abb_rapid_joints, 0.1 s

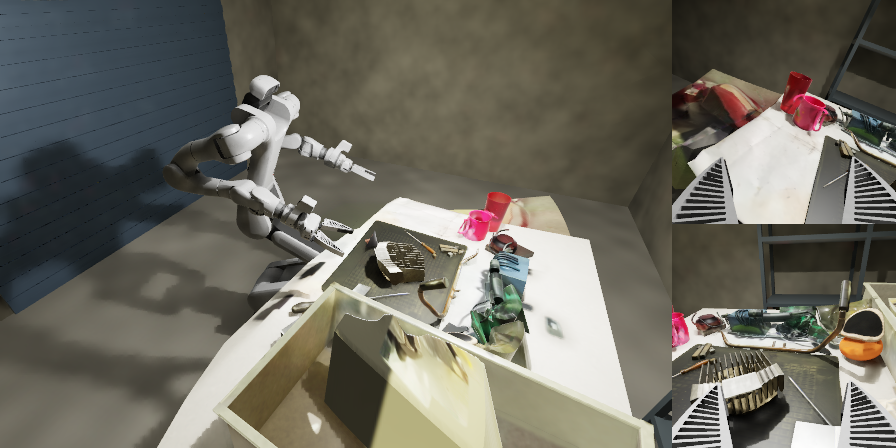R joints -142 4 8 -166 5 -23 6, 218 -262 181, 94 -1 -35, -1 -100 0, 119. L joints 140 -17 -9 -167 -18 30 -11, 222 253 187, 94 -1 -34, 10 -94 33, 119. Base. Camera 425 -1178 900, -21 80 -56, 97 26 0
T_ROB_R: MoveAbsJ [-142.5,4.4,8.1,-165.6,4.6,-23.5,5.9], vmax, fine, tool0;
T_ROB_R: g_MoveTo 119.2;
T_ROB_L: MoveAbsJ [140.0,-16.6,-8.7,-166.7,-17.6,29.8,-10.8], vmax, fine, tool0;
T_ROB_L: g_MoveTo 119.1;
Set_base [0.0,0.0,0.0];

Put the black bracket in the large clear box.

T_ROB_R: g_MoveTo 119.1;
Set_base [9.4,0.8,0.4];
